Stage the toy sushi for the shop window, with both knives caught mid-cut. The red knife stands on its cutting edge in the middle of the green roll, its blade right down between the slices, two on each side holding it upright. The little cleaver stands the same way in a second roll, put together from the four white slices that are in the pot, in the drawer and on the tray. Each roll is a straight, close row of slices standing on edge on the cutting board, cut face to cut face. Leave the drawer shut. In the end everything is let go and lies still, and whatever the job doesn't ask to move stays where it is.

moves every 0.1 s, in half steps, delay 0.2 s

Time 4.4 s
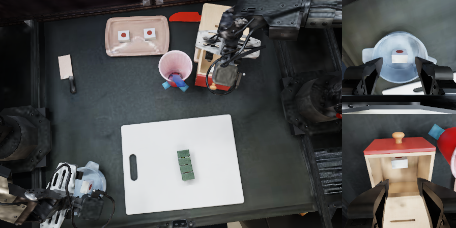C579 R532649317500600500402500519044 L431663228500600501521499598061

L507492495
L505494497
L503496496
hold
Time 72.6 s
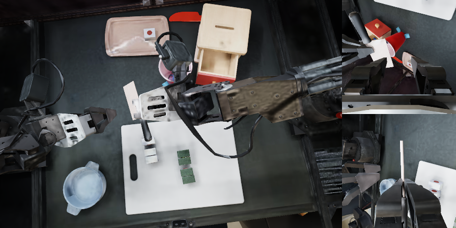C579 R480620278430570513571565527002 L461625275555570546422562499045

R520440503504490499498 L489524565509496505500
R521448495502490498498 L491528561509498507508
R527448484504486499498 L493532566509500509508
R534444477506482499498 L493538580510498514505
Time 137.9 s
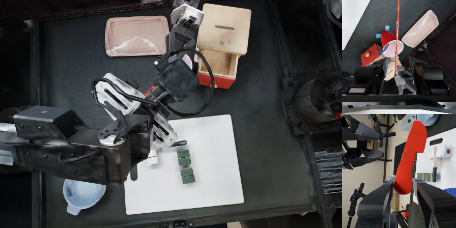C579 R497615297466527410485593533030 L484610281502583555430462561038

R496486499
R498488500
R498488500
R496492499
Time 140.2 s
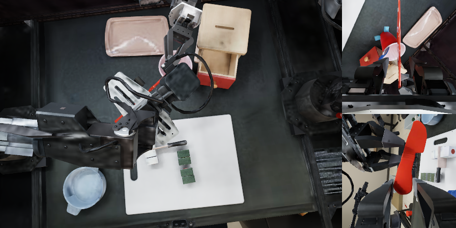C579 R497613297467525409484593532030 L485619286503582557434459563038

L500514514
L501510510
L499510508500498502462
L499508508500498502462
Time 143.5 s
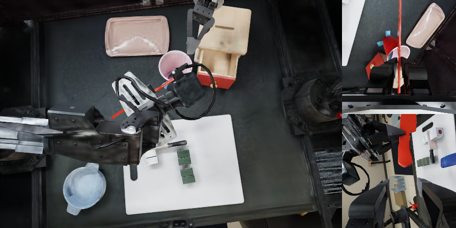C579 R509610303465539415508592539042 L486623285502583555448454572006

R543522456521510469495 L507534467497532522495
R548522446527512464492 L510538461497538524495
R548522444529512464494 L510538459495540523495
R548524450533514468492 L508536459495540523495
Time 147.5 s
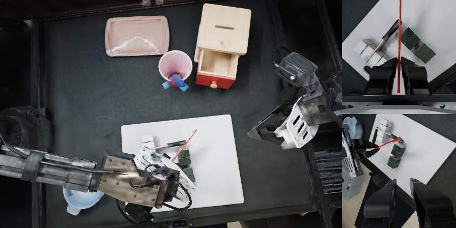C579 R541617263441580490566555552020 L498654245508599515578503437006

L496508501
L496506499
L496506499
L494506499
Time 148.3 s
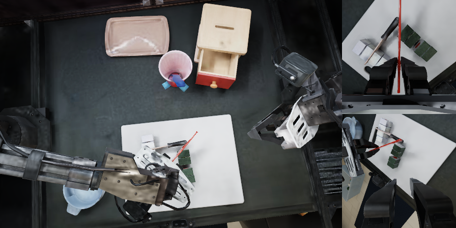C579 R541618263441580490566555552020 L497655245507599513577503436006

L502504498500516502495
L503506492497532504495
L502508488495542505495
L502508488495542505495
L501510490495542503495
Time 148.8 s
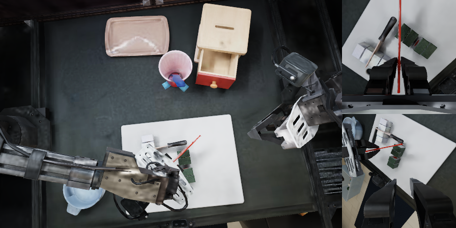C579 R541618263441580490566555552020 L497656243507599511565504424006

L503508490495542503495
L503508490494544501495
L501508490496542501495
L503506490494542501495
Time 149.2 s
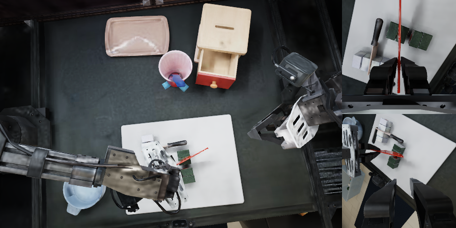C579 R541618263441580490566555552020 L498658242507600506541503409006

L502504488496544501495
L499504494496528501495
L501500496498510500495
hold
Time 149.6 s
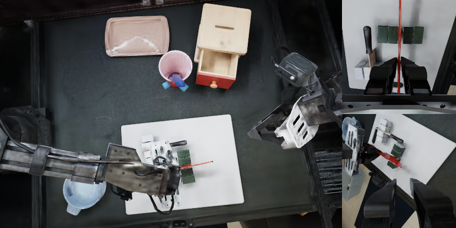C579 R541618263441580490566555552020 L498658240507600501517500401006

hold
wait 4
L498516500
L496530499
L498534500
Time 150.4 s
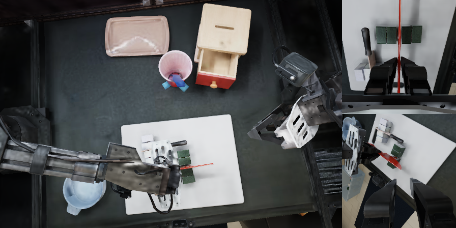C579 R541618263441580490566555552020 L498659240507600501517500401006

L498530500
L500528500
L500528500
L500518500
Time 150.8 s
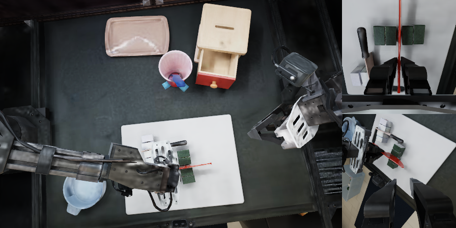C579 R541618263441580490566555552020 L498664240507600501517500401006

L498516500
L500518500
L500518500
L498518500
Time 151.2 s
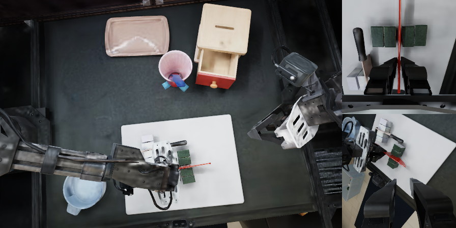C579 R541618263441580490566555552020 L498668240507600501516500401006

L500516500
L500516500
L500512500
L498508502
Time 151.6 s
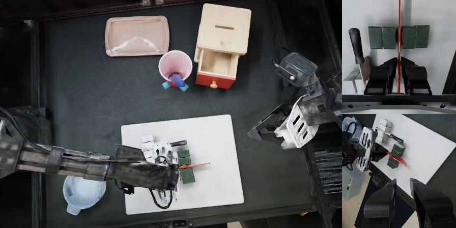C579 R541618263441580490566555552020 L498671240507600501516500401006

L498508502
L500506500
L500504500
L500506498
L500508500
L500508500
L498508502
L500508500
L500508500
L500506500
L500508500
L500508500
L500506500
L500508500
L500508500500500500519
L500506500500500500519
L500504502500500500514
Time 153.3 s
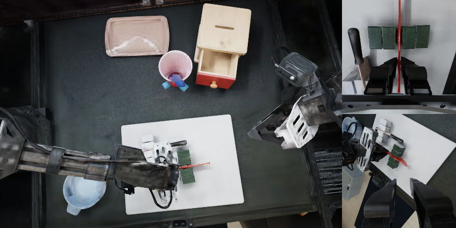C579 R541618263441580490566555552020 L498671240507600501517499401008

hold
hold
hold
hold
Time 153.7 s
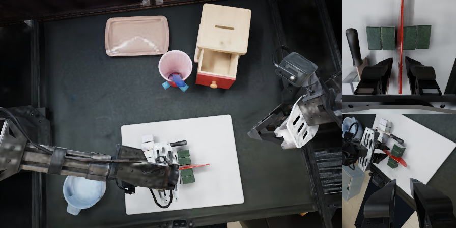C579 R541618263441580490566555552020 L498672240507600501517499401023

R493522521507512495500 L500480500
R490544543514522488500 L500466500
R492542541512520490500 L502464500
R492546545514522488500 L510450499
R488554553518526486500 L514438498499500494500
R492544543514522488500 L514444498497500493500
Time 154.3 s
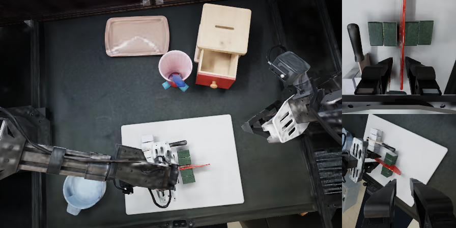C579 R539623268445583499573549547020 L496671240504600501517501401023

R493544548516524486500 L513446496497488493500
R493550551518530484500 L512444500497476493500
R492554553523536481500 L514444498497464493508
R492550553525536481500 L519444495497460493508
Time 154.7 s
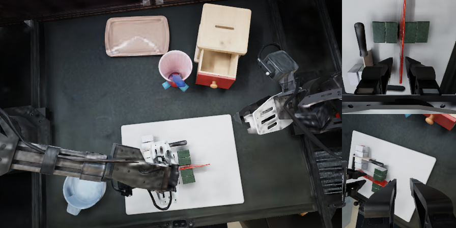C579 R538631275453587514583539539020 L496666240504600501521500402023

R491540549525536481500 L523456491499458494509
R490534545523536483500 L528466488499458496505
R490528543522536485500 L531478484499458496507
R490526541522536485500 L527492482498460498505
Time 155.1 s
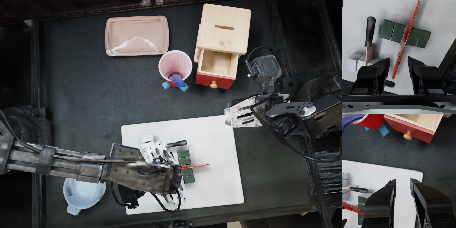C579 R537641284470588536594523524020 L498660240504600502545499411033

R491522535522536485500 L525494481498460498507
R491522535523538483500 L523494479496460497500
R491518533523536483500 L521496481496460497506
R494516531520536485500 L523494483496460497500
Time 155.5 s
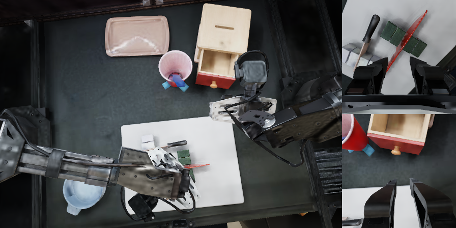C579 R535648290489585552599510505020 L502659239504600502568499427042

R494512527518530488500 L521494481496460499506
R494512525513524492500 L521492481498460498505
R493510523508514497500 L521492481496458497507
R493508523504506501500 L521492481496458497505
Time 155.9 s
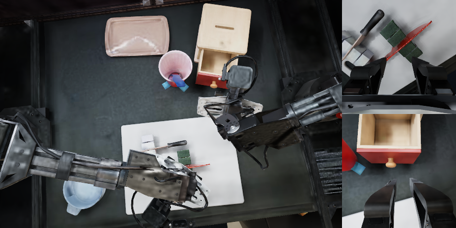C579 R534653295510578562599499485020 L504660238502600502587499451050

R493506521 L521490483496458497506
R495508520 L519490482496460497500
R497510520 L519490482496460497506
R501508518 L519488482496462497500
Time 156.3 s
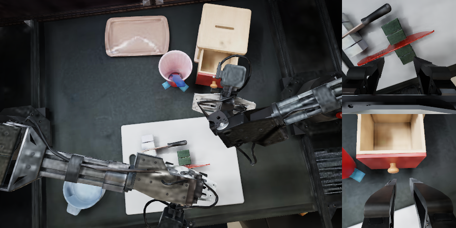C579 R533655298511577563599499483020 L506660237501600502596499473056

R504504517 L514488484498476498500
R504504515 L514488484498474498500
R506506517 L517488482497468495500
R506502513 L517488482497460495500
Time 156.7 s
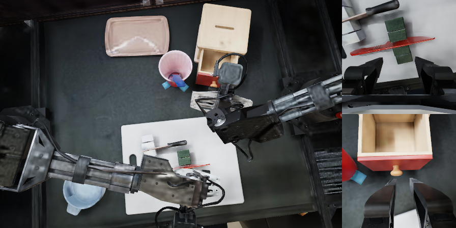C579 R532657300511577563599499484020 L508661236500600502600500495061

R507498511 L519486482497460495500
R505494507 L514486486496476497500
R507494505 L512486486497490495500
R507496505 L510486487
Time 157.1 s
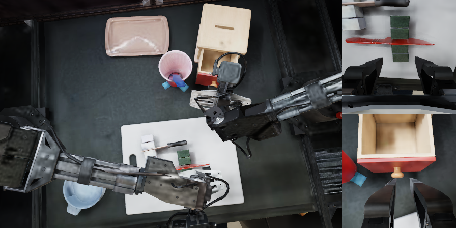C579 R532659301511577563599499484020 L509660235499600501598501520061

R507494507 L510486489
R505494505 L508488489
R503494505 L508488489
R500494502 L507488491
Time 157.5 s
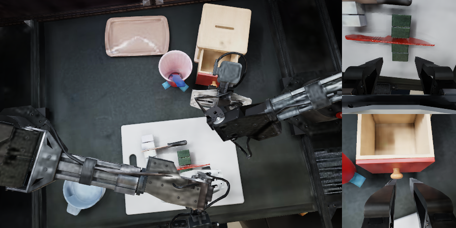C579 R532659301512576563599499483020 L510660235499600501598501521061

R500496502 L505490491
L502494498
L502496500
L502494500
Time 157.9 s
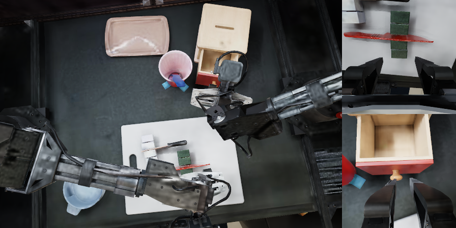C579 R532658302511576563599500483020 L510660234501600500598499521061

L500496500
hold
L502496502
L500496500
L500494500
hold
hold
L502496500
L502496502
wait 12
R505498521 L500516500
R508498542 L500534500
R512500558 L498544502
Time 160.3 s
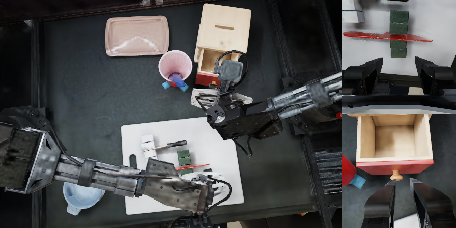C579 R532658302511576563599500483020 L511659234502600500598498521061

R513500563 L494550501
R513498564 L492554503
R515498567 L490560503503500507500
R513498563 L490560503503502508500
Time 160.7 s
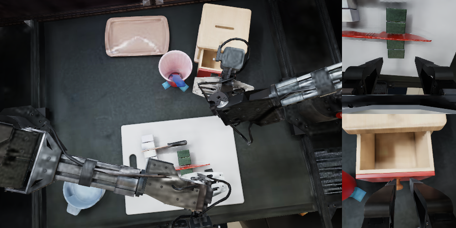C579 R534658312511577563599500483020 L512662233504600499598496521061

R512498556 L487560504503502508500
R509498536 L488552502503500508500
R508500529 L488546502503500508500
R506500527 L488544502503500508500
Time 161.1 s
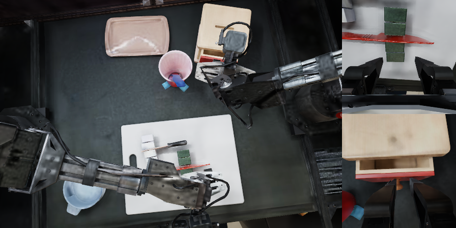C579 R536658320511577563598500483020 L512666233504600500598496521061

R507502523 L488538502501500506500
R505498523 L488536502501500506500
R505500521 L487534504503500508500
R505500521 L488530502503500508500
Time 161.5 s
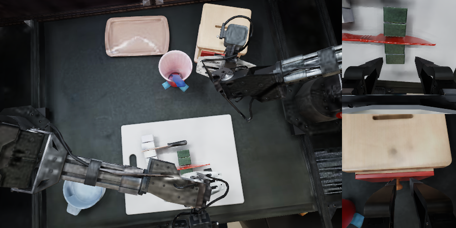C579 R536658323511577563598500483020 L512668233504600500598496521061

R504500515 L488530502501500506493
R505500509 L493522503501500504493
R505498507 L494516501501500504486
R503500505 L495510503502500502486
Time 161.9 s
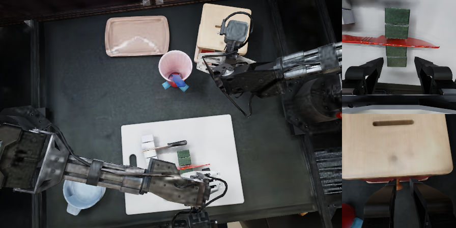C579 R537658326511577563598500483020 L511670234502600500598498521055

R503500507 L498502502500500500486
R503500505 L500500500500500500486
R503500505 L500498500500500500486
L500496498500500500486
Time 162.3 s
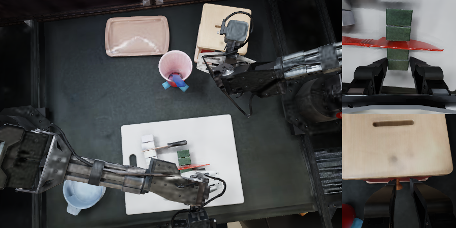C579 R537658326511577563599500483020 L511672234501600501598499521036

L500500500500500500493
L500500500500500500493
L499498504500500500493
L499496508
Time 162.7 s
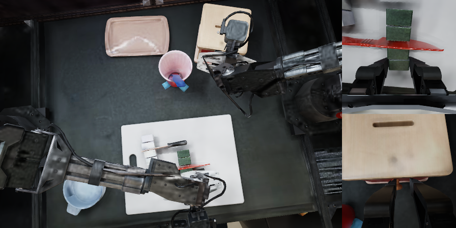C579 R537658326511577563599500483020 L511672234501600501598499521036

L496498514
L495496518
L498496516
L498494514
L500496514
L498498514
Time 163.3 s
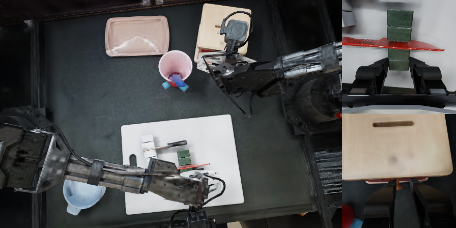C579 R537658326511577563599500483020 L510672234501600501598499521036

L500496514
L500496514
L500496512
L500498512
L501496506
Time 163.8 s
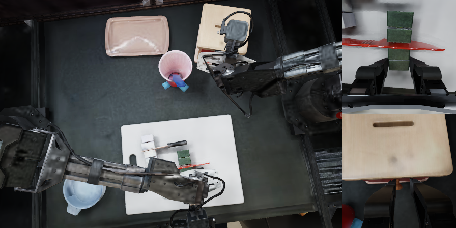C579 R537658326511577563599500483020 L510672235501600501598499521036

hold
hold
hold
L500496498
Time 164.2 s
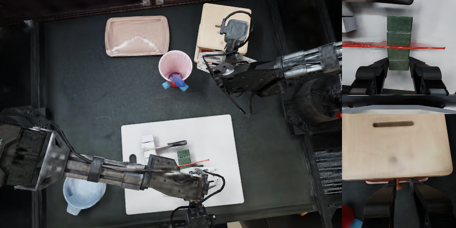C579 R537658326511577563599500483020 L510672236501600501598499521036

hold
L501498496
L501500494
L501498496
L503494496
L501498496
L501498496500502498517
L501498496498502500517
L499500496500502500512
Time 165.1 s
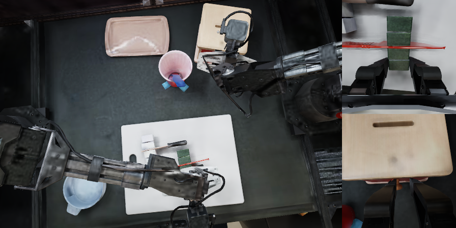C579 R537658326511577563599500483020 L510672236501600501598499521040

hold
hold
hold
hold
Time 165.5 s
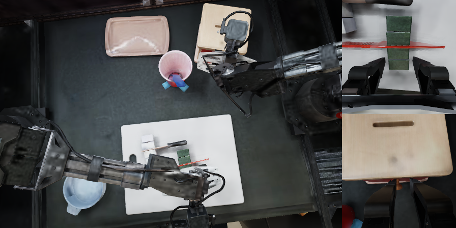C579 R537658326511577563599500483020 L510672236501600501598499521052

R498486484 L498482500
R497474467 L500460498
R494450445500500502510 L500438500
R487432423499498504510 L506420499
R508416432497494506520 L503416494
R535406454497494504515 L495418489
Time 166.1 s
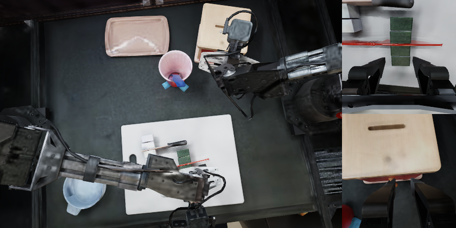C579 R539653323515576564598498479026 L509666236499600501598500521052

R544408472497496504523 L485436480
R546420478498496502516 L479446477
R533446478498494502509 L483464477
R525452477498494502505 L477472479498498500505
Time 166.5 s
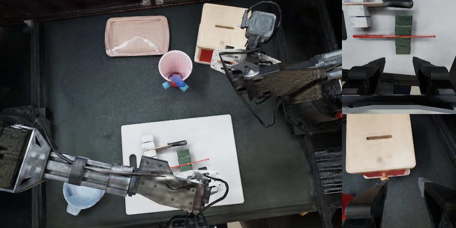C579 R544637318514576564598500479052 L507654235500600501598499520052

R524454475498494500500 L471476480500498502505
R516468476498492500500 L467474477500498502505
R501484480498492502500 L467474475
R491494480498492502500 L469478473
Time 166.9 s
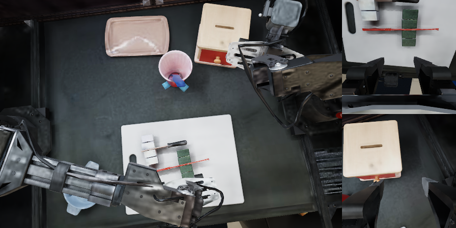C579 R552628317514576564598500479060 L503647230501600501598499520057

R486498482498494502500 L475478480
R488498482498494502500 L478480483
R488498482498494502500 L478480485
R490498486 L480482487
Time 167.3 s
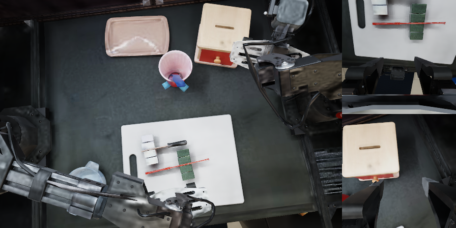C579 R552628317514576563598500479060 L499643227501600501598499520058

R493500493 L482482487
R494500497 L484486488
L485490490
L491494495
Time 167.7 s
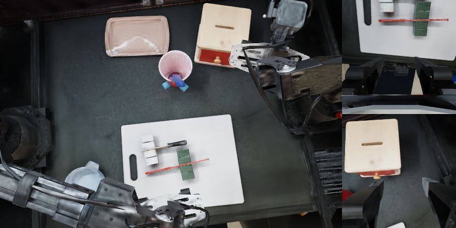C579 R551627315512577563598500481060 L495639224501600501598498520058

L492496497
L493496495
L493496495
L491496493
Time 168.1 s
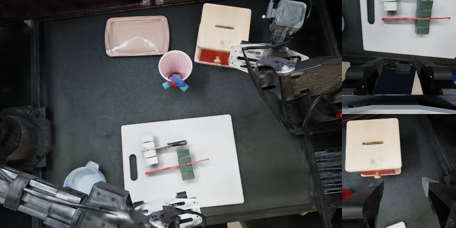C579 R550627315511577563598501482060 L494637223501600501598499520058

L491494493
L495496495
L496504497
L500504500
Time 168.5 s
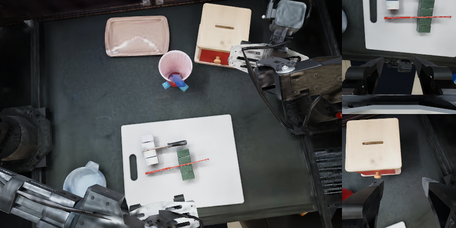C579 R550627315511577563598500482060 L492635222501600501598499520058

L500506500
hold
hold
L500504500
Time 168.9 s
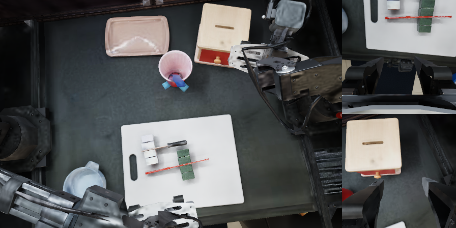C579 R550627315511577563598500482060 L492635222501600501598499520058

hold
L502504502
hold
L500504500
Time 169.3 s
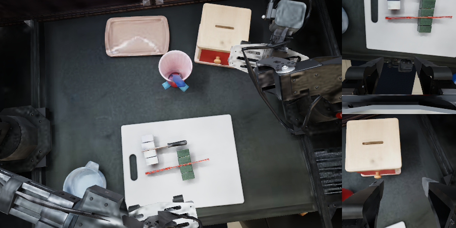C579 R550627315511577563598500482060 L492635222501600501598499521058

L500504500
L500504498
hold
hold
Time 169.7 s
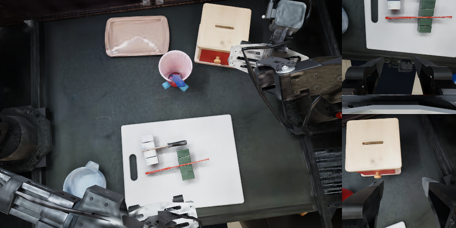C579 R550627315511577563598500482060 L492635222501600501598499521058

hold
hold
hold
hold
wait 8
done
